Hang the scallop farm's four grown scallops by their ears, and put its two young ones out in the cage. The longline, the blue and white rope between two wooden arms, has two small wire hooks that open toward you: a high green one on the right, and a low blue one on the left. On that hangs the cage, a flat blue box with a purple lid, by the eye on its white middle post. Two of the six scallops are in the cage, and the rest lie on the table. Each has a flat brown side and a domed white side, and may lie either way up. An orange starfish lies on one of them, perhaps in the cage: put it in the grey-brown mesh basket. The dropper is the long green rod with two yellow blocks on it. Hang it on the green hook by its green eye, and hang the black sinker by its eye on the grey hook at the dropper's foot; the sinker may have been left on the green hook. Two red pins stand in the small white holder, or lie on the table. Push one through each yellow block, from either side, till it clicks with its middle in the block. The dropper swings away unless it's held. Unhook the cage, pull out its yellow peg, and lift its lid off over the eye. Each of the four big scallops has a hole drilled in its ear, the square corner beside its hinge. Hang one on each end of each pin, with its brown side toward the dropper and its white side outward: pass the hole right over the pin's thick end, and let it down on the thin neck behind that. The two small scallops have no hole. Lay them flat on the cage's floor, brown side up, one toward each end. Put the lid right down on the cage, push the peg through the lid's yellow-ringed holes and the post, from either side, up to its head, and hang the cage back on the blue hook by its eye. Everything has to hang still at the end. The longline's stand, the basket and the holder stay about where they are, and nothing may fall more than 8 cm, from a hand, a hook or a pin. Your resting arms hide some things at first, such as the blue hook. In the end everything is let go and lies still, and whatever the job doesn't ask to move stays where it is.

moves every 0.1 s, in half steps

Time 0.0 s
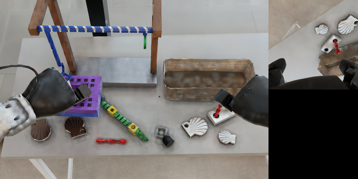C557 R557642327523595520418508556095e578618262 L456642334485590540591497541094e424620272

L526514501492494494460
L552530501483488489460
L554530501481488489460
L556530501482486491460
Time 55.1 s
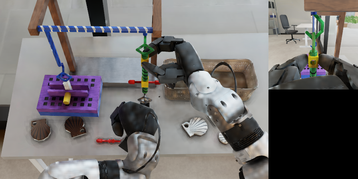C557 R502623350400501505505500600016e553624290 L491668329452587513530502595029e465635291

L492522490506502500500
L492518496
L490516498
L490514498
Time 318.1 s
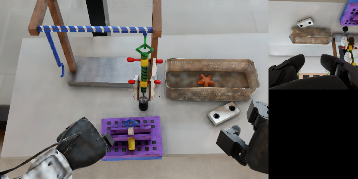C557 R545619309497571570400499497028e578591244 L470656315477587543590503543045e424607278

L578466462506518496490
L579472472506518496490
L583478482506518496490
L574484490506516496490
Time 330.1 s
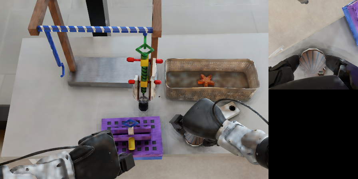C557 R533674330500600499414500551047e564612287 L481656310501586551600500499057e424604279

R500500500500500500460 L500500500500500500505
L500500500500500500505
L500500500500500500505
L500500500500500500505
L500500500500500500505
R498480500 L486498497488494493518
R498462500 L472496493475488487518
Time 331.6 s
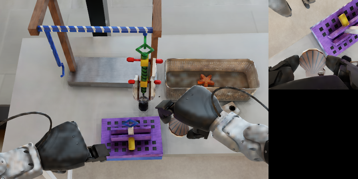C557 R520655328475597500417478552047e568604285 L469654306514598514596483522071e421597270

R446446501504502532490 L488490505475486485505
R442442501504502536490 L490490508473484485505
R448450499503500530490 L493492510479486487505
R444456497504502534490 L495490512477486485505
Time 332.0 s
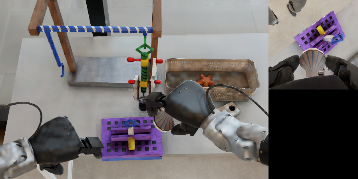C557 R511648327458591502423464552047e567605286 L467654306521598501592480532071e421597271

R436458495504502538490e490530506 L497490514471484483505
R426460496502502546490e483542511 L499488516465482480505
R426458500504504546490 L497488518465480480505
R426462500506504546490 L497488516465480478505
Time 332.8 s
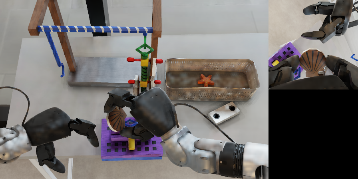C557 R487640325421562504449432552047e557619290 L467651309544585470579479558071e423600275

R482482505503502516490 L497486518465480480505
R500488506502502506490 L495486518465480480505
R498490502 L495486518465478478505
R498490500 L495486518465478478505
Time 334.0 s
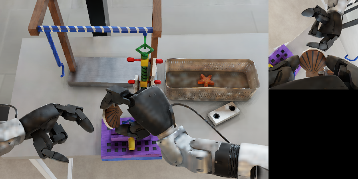C557 R485638325417556506455428552047e555621290 L467647315581530450550509586071e424605280

L514486531465480480505
L524486537467478480505
L528484541467478480505
L528484539469480482505
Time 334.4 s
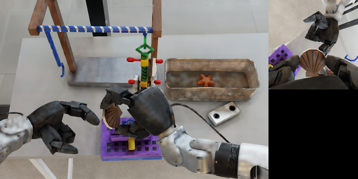C557 R485638325417556506455428552047e555621290 L471646319589512455542521588071e426606282

L526486535473484483505
L522486531479486487505
L513488523488490491505
L509488522492492494505
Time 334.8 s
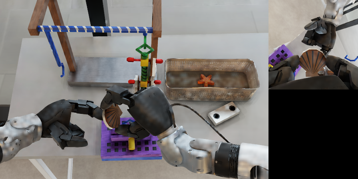C557 R485638325417556506455428552047e555621290 L475645322592497461537533587071e428608284

L509488522494492494505
L511488523492492492505
L511488523492490492505
L511486523492492492505
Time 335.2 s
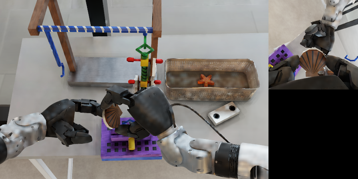C557 R485638325417556506455428552047e555621290 L478645324593491465535538586071e429608285

L509486522494492494505
L505488518498494496505e500510498
L501488514502496498505e498508496
L498490510504498500505
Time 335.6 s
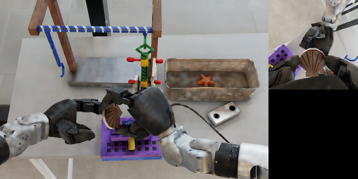C557 R485638325417556506455428552047e555621290 L479644326594487469534541585071e429610285

L498488510506500500505
L498490510506500500505
L498492510506500500505
L498494506504500502505
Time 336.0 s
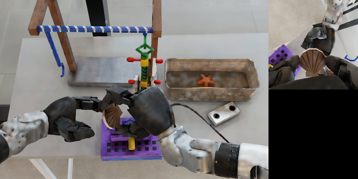C557 R485638325417556506455428552047e555621290 L478643327594488469534540585071e429609285

L500494504502500500505
L500496502502500500505
L500498502500500500505
L500500500500500500505
L500500500500500500505
L500500500500500500505
L500500500500500500505
L514490497498500500505
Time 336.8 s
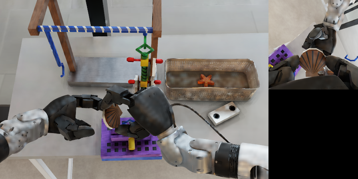C557 R485638325417556506455428552047e555621290 L478643327594489469533539586071e429609286

L530482497498500502505
L536478494498500502505
L534478494498500500505
L526482497498498498505
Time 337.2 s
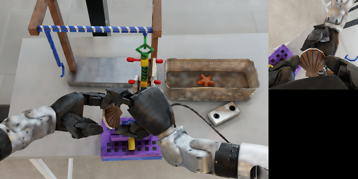C557 R485638325417556506455428552047e555621290 L484639327594490468533539586071e429607286

L524482497498498498505
L514488499498498498505e496506496
L508492500500500498505e496508494
L502496500502500500505
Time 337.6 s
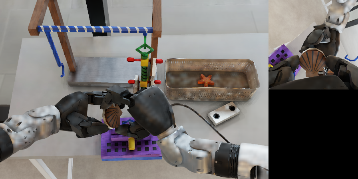C557 R485638325417556506455428552047e555621290 L486638326594488469533540586071e429608286

L502498500502500502505
L500500500500500500505
L500500498500500500505
L500500498500500500460
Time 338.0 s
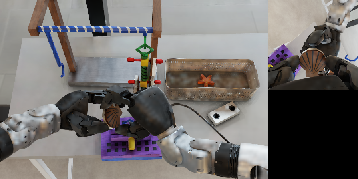C557 R485638325417556506455428552047e555621290 L486637327594489469533539586068e429608286

L500502498500500500460
L500502500500500500460
L500500500500500500460
L500500500500500500460
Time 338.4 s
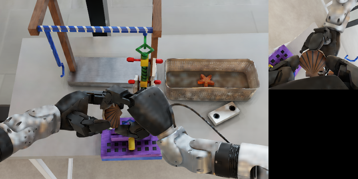C557 R485638325417556506455428552047e555621290 L486637326594489469533539586056e429608286

L500502500500500500460
hold
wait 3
R500500500500500500523
R500500500500500500523
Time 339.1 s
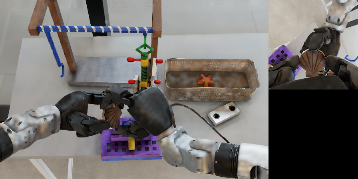C557 R485638325417556506455428552049e555621290 L486638326594489469533539586056e429608286

R500500500500500500520
R500498500500500500513
R500498500500500500509
R500498500500500500507
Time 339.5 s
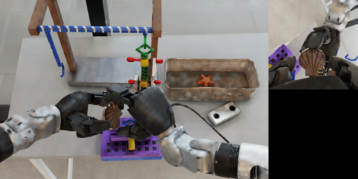C557 R485638325418556506455428552058e555621290 L486638326594489469533539586056e429608286

R500498498500500500506
R500498498500500500506
R500498500502500500505
R514490499502500500505
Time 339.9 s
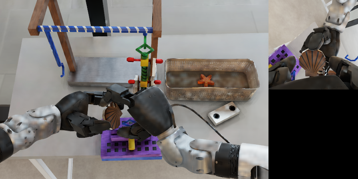C557 R485638325418556506455428552060e556621290 L486638326594489469533539586056e429608286

R530480499500500500505
R548472494
R553470487 L500498500
R559476483 L500496504506498504490
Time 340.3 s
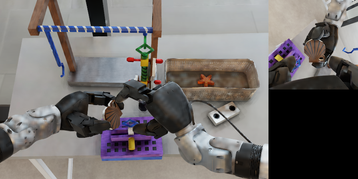C557 R495634325418557508455428553061e563616286 L486638326594489469533539586056e429608286

R567480481 L500494508512496507490
R549488484 L500494510512496507490
R551494481 L501490512518494509490
R557496479 L501488516525492511490e496504494
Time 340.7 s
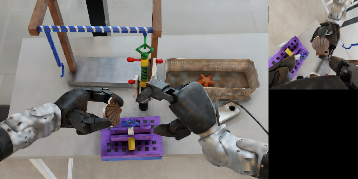C557 R505632323418556508456428553061e570612280 L486638328596496471528535589056e429607285

R561498483 L503486516525494511490e496504494
R561498481 L503482518529494513490
R567502481 L503484520529492515490
R563504483 L503486516527494513490
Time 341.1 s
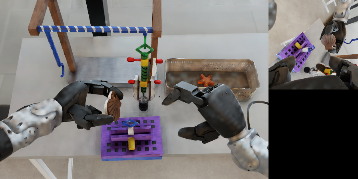C557 R517630320417556508456427552061e576608274 L487636331597507475522523595056e428607285

R531504488 L503480520531492514490
R512504493 L503480524535490516490
R504506498 L503478526539488520490
R504508498 L505478526541490520490
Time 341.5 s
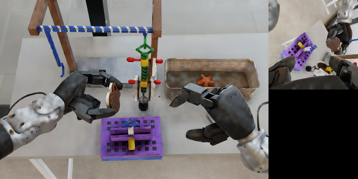C557 R520630319417555507455427552061e577607272 L487634334596522484515507599056e428606285

R504508500 L505478526541490520490
R504508500 L503478526541490520490
R504508500 L505478526541490520490
R502506498 L507478526541490520490
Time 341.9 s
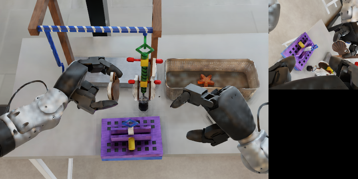C557 R520631319417556506455428552061e577607272 L488631339593536496509486599056e429605286

L507482524539490520490
L505482524539490520490
L503488516527494515490
L503488514525494515490
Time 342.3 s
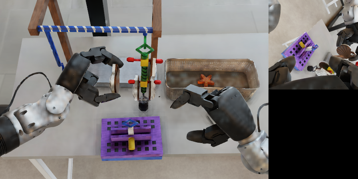C557 R520631319417556506455428553061e577607272 L488629343589545509507469595056e430605288

L503488516525492513490
L505486516527492515490
L505488516525494513490
L503488516525494513490
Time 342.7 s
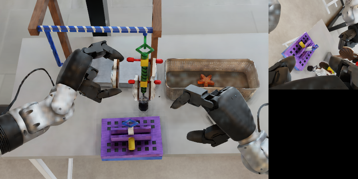C557 R520631319417556506455428553061e577607272 L489628345585550518506457590056e431604289

L503488516525494513490
L501488514521494511490
L500490510512496507490
L498494506508498504490
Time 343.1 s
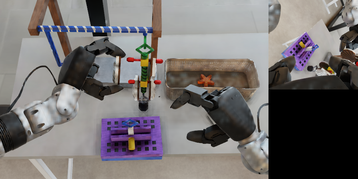C557 R520631319417556506455428553061e577607272 L490627347582552524506450586056e432604290

L498494504
L498494502
L500494502
L500494502
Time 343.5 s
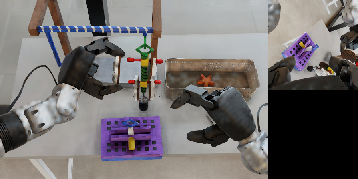C557 R520631319417556506455428553061e577607272 L489627347581552525507449586056e432604290

L500496502
hold
hold
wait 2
L512498499498498500490
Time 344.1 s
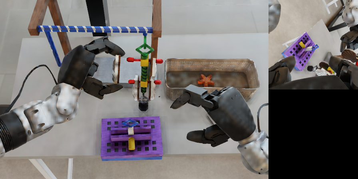C557 R520631319417556506455428553061e577607272 L490626347581552526506448585056e433604290

L524500499498496502490
L528504501496494502490
L528508499
L524508499
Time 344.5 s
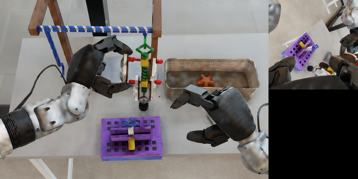C557 R520631319417556506455428553061e577607272 L494627348580553528505448585056e435604292

L522504499
L518502497
L516500497
L518498499
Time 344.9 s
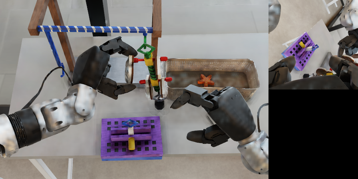C557 R520631319417556506455428553061e577607272 L497628348580554528505449586056e437605294

L518498497
L514500499
L512502497
L508504500
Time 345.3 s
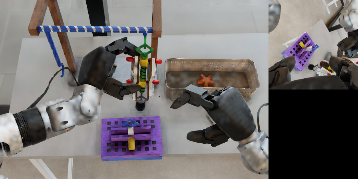C557 R520631319417556506455428553061e577607272 L499627347580553527505448586056e438605295

L502504500
L500504500
hold
L500504498
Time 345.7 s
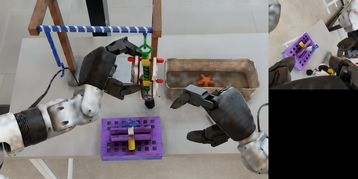C557 R520631319417556506455428553061e577607272 L500627347580553527505448585056e438606295

L500504500
hold
hold
hold
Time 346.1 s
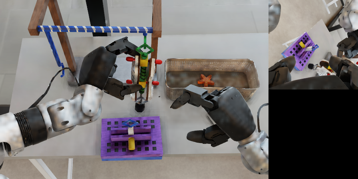C557 R520631319417556506455428553061e577607272 L500628347580553527505448586056e438606295

hold
hold
hold
hold
